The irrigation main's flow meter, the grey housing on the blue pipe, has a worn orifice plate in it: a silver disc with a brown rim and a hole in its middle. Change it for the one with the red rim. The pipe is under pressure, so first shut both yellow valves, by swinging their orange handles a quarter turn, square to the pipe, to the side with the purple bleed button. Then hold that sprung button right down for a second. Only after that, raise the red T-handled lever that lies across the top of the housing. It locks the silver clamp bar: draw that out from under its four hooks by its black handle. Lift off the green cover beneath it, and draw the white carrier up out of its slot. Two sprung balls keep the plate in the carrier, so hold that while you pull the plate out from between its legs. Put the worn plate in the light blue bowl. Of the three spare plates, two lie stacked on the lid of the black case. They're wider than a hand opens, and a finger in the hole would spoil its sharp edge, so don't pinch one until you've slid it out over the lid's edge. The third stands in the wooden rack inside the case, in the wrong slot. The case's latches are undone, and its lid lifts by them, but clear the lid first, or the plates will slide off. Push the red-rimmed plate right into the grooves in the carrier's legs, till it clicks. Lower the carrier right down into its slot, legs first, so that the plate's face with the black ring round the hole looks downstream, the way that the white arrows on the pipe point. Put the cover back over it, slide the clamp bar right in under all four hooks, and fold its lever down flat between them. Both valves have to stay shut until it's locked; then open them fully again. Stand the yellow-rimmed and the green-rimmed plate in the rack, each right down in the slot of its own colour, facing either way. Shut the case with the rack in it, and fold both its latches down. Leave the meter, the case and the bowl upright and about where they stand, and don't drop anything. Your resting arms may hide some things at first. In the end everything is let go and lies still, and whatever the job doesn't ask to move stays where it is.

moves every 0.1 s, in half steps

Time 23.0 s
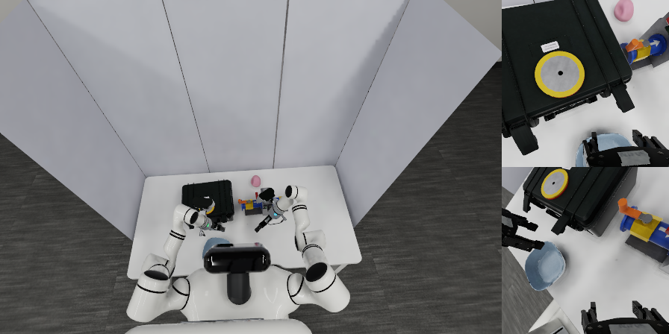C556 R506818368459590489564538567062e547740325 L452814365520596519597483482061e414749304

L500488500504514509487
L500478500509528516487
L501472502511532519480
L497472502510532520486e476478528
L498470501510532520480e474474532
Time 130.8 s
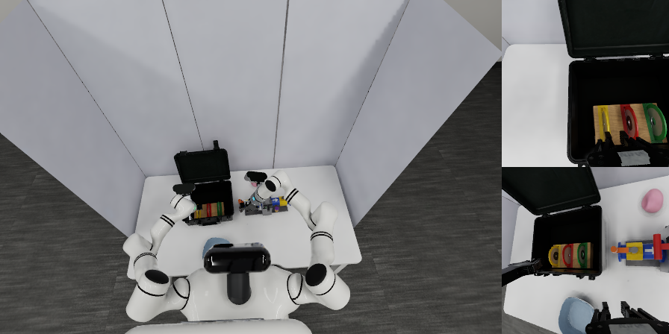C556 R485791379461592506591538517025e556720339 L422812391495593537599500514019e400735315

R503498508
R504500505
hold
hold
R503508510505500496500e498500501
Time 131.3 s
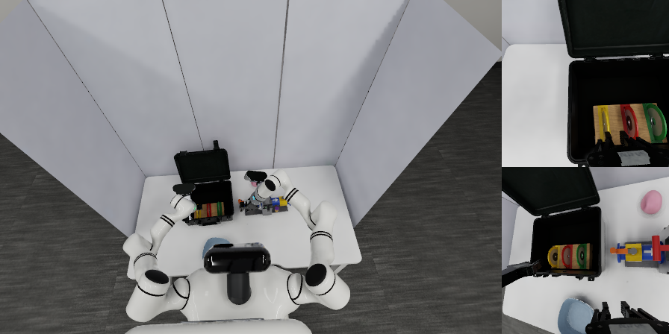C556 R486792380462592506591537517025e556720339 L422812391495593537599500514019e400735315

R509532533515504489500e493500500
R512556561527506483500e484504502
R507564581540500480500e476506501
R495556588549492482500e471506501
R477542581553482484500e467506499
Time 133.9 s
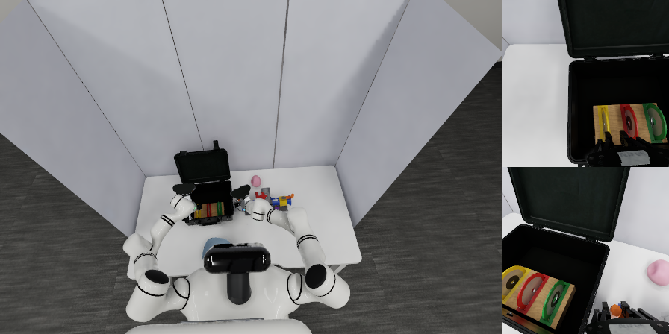C556 R477820407470578554587500549025e539727335 L422812391495593537599500514019e400735315

R499500498499502498488
R499500498500502500488
R497500500498500501492
hold
hold
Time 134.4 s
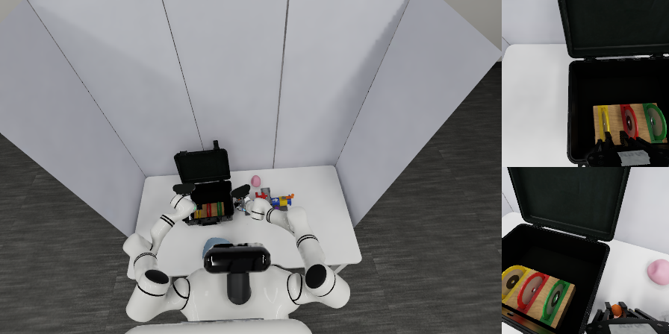C556 R477820407470579553587500549017e539727336 L422812391495593537599500514019e400735315

hold
R502500489500502500506
R505500479
R509500476
R511500477
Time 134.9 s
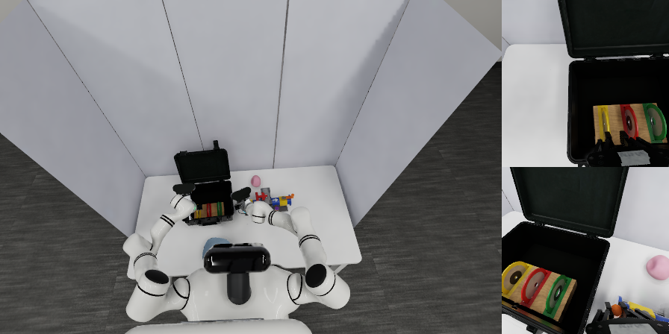C556 R478820403470579554588500548017e543727335 L422812391495593537599500514019e400735315

R513500478
R515500479
R519500481
R520500483
R522500486500500500514
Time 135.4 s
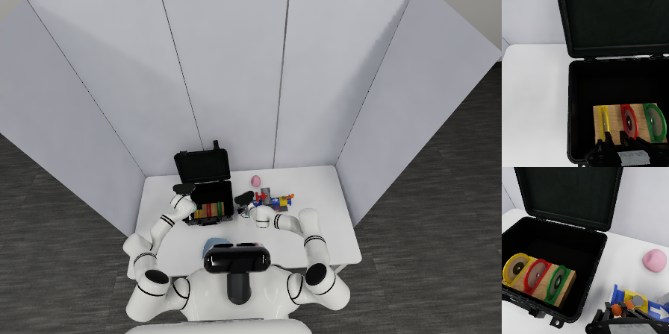C556 R482820398470579554587500549019e550729335 L422812391495593537599500514019e400735315

R525500489
R531500495500502500505
R534500500
R533500501
R538502504
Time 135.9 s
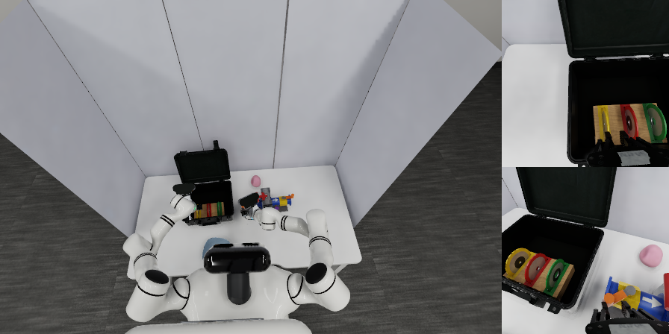C556 R487820395468579553587502550027e556729334 L422812391495593537599500514019e400735315

R536502508
R530500508
R516498501
R514500502
R512500503
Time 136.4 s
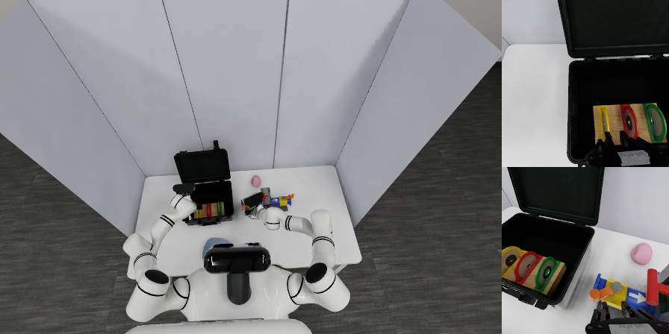C556 R492820397470579554587501549027e560728333 L422812391495593537599500514019e400735315

R512500503
R510500503
R506500501
R498492497
R495484494
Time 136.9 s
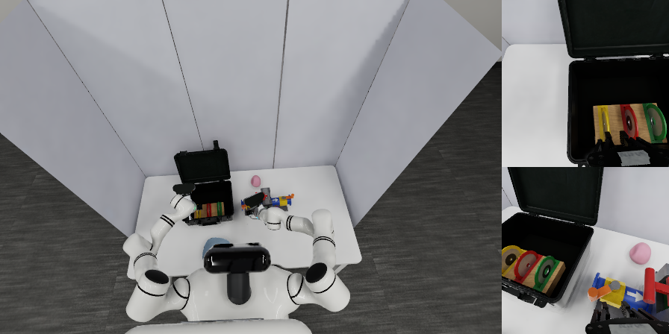C556 R493819396470579553587500549027e561728333 L422812391495593537599500514019e400735315

R498476497
R500472500
R504472502
R504472502
R504472502
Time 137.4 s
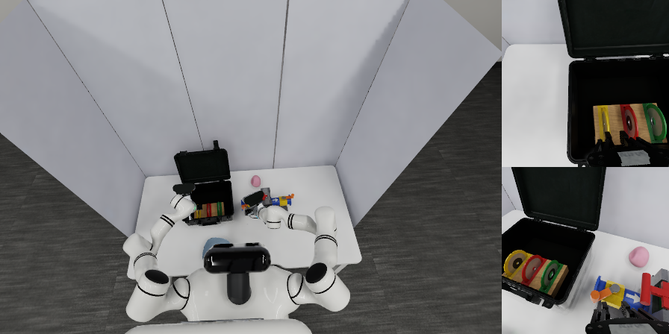C556 R492813395470579553587501549027e563724335 L422812391495593537599500514019e400735315

R503472500
R503472500
R503472500
R503472500
R504472499
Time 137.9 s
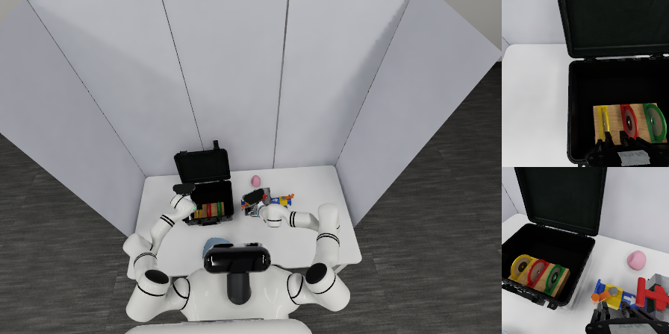C556 R492806394470579553587501549027e565721336 L422812391495593537599500514019e400735315

R504482502
R504492505
R502498503
hold
hold
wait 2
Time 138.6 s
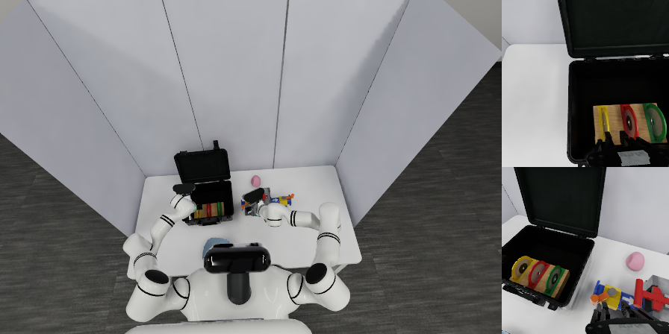C556 R492805394470579554588500548027e565720336 L422812391495593537599500514019e400735315

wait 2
R512500509500502497500e503502498
R545504531499510496500e512504493
R591512553495520494500e525506487
R633520566492528493500e536508481
R658522563488532494500e541510478
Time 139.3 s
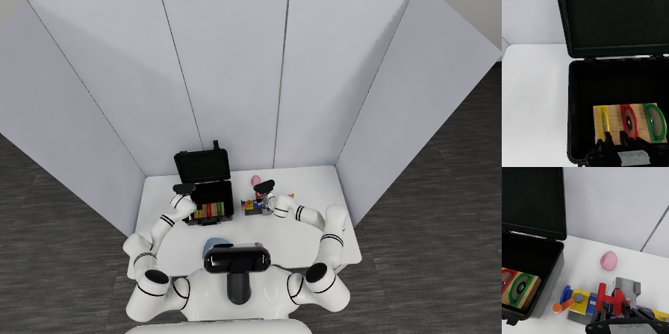C556 R512806406481581555593497536027e570721334 L422812391495593537599500514019e400735315

R672524552486534495500e543510474
R669526535487534499500e542510472
R652524518488530501500e537508473
R621518506491522504500e531506478
R574512500494514502500e519504486
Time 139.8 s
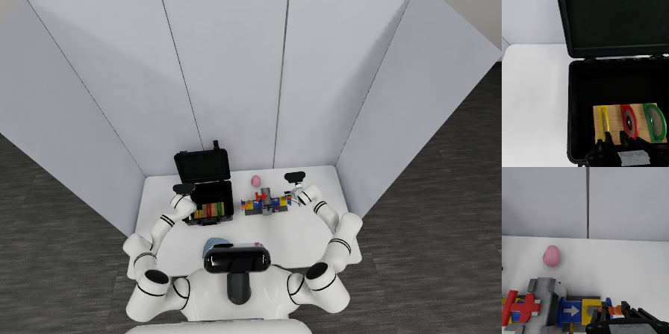C556 R548810414494586550599499514027e578723328 L422812391495593537599500514019e400735315

R532508496497508502500e508502494
R505504496
hold
hold
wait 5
R500510503
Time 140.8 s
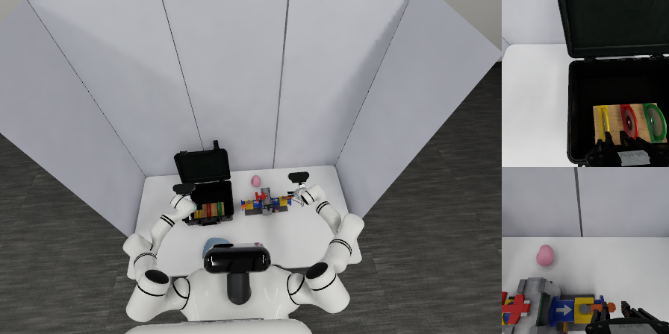C556 R550811414494587550599500512027e579723327 L422812391495593537599500514019e400735315

R498522504
R494528502
R490526503
R492526506
R490526507
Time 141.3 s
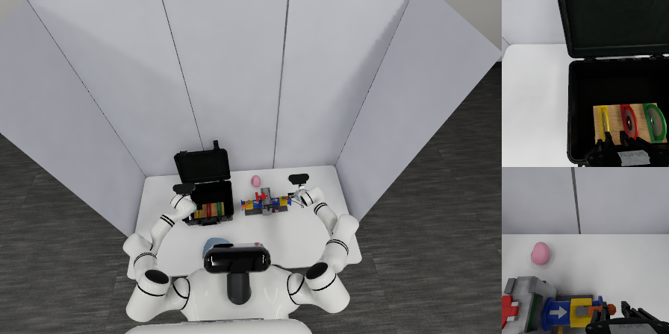C556 R551817415494587550599500511027e575726328 L422812391495593537599500514019e400735315

R490522503
R490518500
R492510499
R493502500
R493500500500498500487
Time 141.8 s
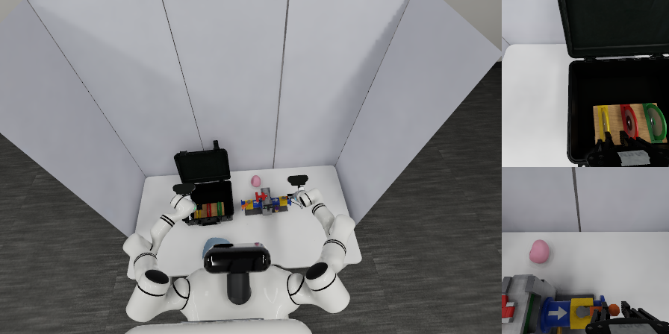C556 R550820415494587550599500511025e573727328 L422812391495593537599500514019e400735315

R494500499500500500487
R494500499500500500491
hold
hold
hold
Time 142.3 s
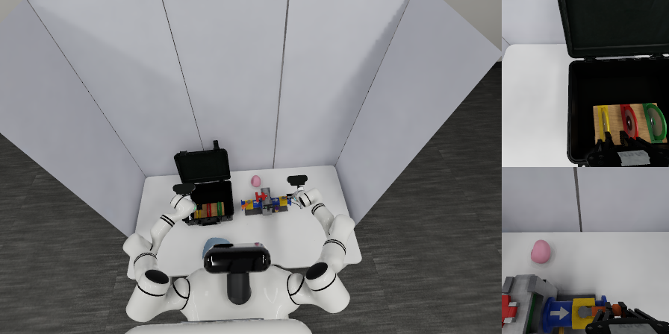C556 R550820415494587550599501512016e573727328 L422812391495593537599500514019e400735315

R500500490
R500500480
R498500474
R495500474
R491500474
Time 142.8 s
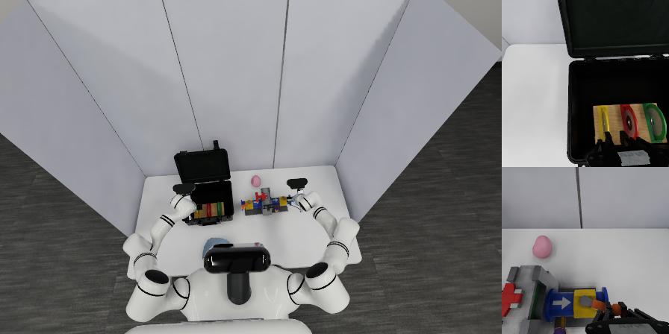C556 R549820410494587550599500511016e577728325 L422812391495593537599500514019e400735315

R489500475
R485500476
R483500477
R480500480500498500504
R476500481
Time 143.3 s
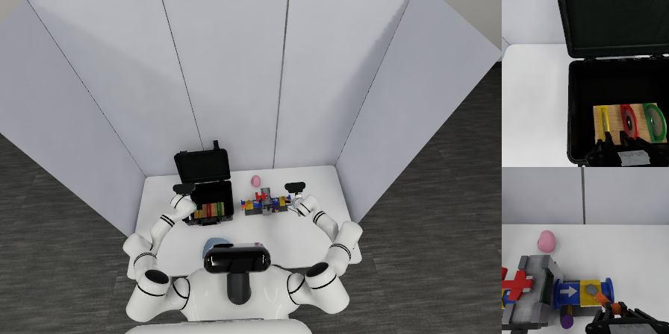C556 R547820405495587550599499511018e579729323 L422812391495593537599500514019e400735315

R470500482500500503510
R463502483500500503507
R461502484
R459502485
R460502490
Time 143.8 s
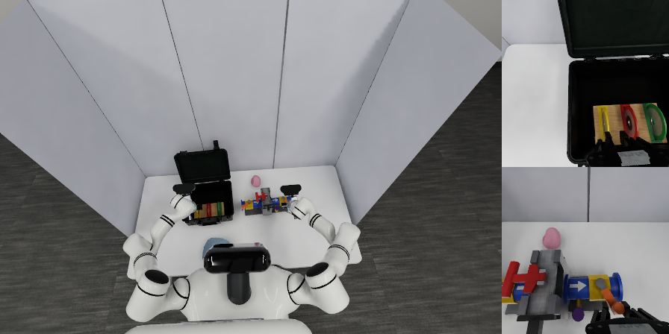C556 R542820402497587550599498510026e578731322 L422812391495593537599500514019e400735315

R465500493
R469500495
R473498497
R473498497
R474498499
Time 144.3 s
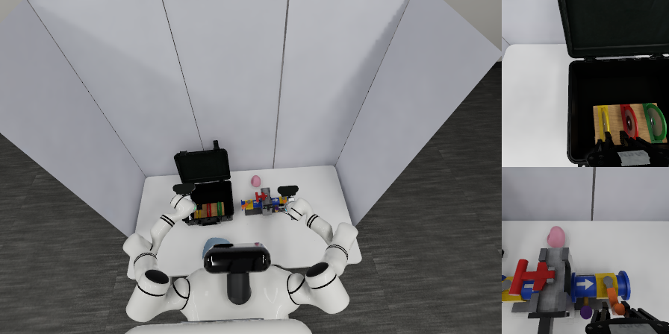C556 R539821401496587550599498510026e576732322 L422812391495593537599500514019e400735315

R477498499
R483498500
R490488500
R497480500
R500474500
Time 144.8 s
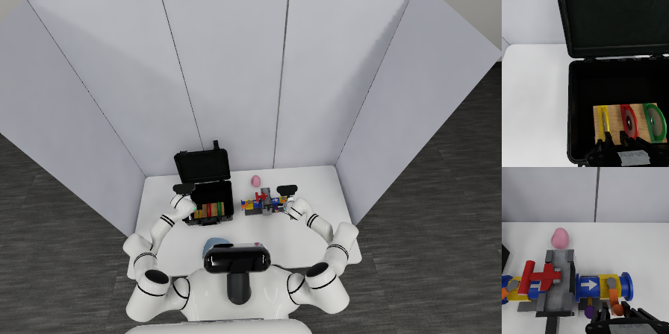C556 R537818401495587550599499512026e577731323 L422812391495593537599500514019e400735315

R500472497
R502474496
R500474497
R505476496500500500490
R505474496500500500490
